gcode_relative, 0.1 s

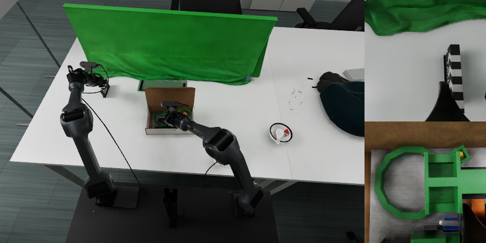R 378 48 40, 44 6 -90, 9 -100 -2, 12. L 560 473 106, 58 0 -81, -1 -100 -1, 44. Camera -167 -20 934, 52 2 -85, 7 -100 2

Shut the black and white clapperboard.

T1 G91 G1 X0.0 Y0.0 Z0.0 A0.0 B0.0 C0.0 S0.0
T2 G91 G1 X0.5 Y0.3 Z0.6 A0.0 B0.0 C0.0 S44.3
